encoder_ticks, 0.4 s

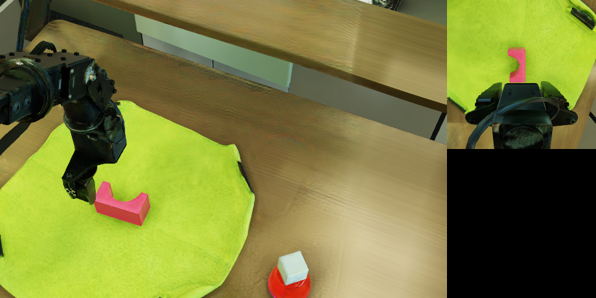R joints 8 16 18 0 56 93, 320 53 84, -3 2 -100, -100 -8 3, 55. Camera 38 -224 640, 53 24 -81, 41 -91 0
2139,2227,2256,2047,2687,3101,55

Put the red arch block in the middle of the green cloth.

2138,2210,2245,2043,2704,3104,56
